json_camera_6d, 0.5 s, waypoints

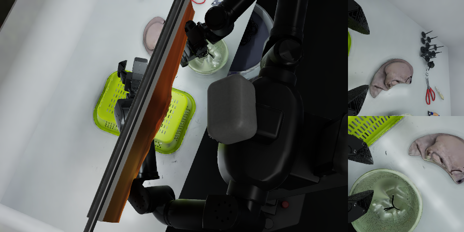R 72 -212 1655, 1 18 98, 86 -50 8, 50. L -130 -203 1642, 2 -63 78, 98 17 11, 92. Camera 1669, 0 -23 -97
{"right": {"position": [0.072, -0.212, 1.655], "rotation": [-0.506, -0.848, 0.159, 0.862, -0.500, 0.083], "gripper": 0.050}, "left": {"position": [-0.130, -0.203, 1.642], "rotation": [0.203, -0.761, -0.616, 0.979, 0.171, 0.112], "gripper": 0.092}}

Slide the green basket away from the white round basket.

{"right": {"position": [0.077, -0.212, 1.650], "rotation": [-0.504, -0.854, 0.128, 0.863, -0.492, 0.113], "gripper": 0.051}, "left": {"position": [-0.128, -0.211, 1.645], "rotation": [0.225, -0.759, -0.610, 0.974, 0.196, 0.116], "gripper": 0.092}}
